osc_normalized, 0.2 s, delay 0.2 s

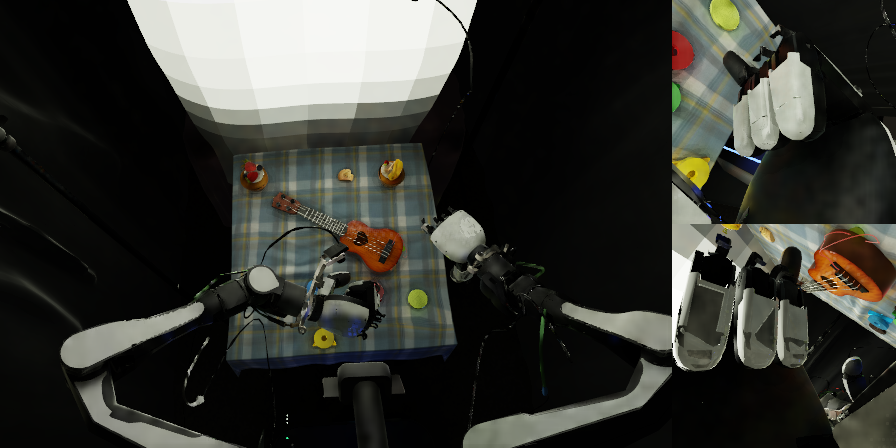R 403 -220 67, 2 42 -91, -87 -44 -22, 93, tips 37 135 71, 40 13 87, 26 79 3, 39 82 -12, 57 74 -22. L 314 -27 115, 48 -34 -81, -61 -80 -2, 52, tips 21 -112 82, 23 -38 89, 19 -76 14, 35 -76 4, 52 -75 -7. Camera 71 33 1095, 37 -2 -93, -6 -100 -1

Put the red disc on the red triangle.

[0.000, 0.000, 0.000, 0.000, 0.000, 0.000, -1.00, 0.000, 0.000, 0.000, 0.000, 0.000, 0.000, 0.000, 0.000, 0.000, 0.000, 0.000, 0.000, 0.000, 0.000, 0.000, -0.014, 0.033, 0.016, -0.001, 0.002, -0.004, -0.25, 0.000, 0.000, 0.000, 0.000, 0.000, 0.000, 0.000, 0.000, 0.000, 0.000, 0.000, 0.000, 0.000, 0.000, 0.000]
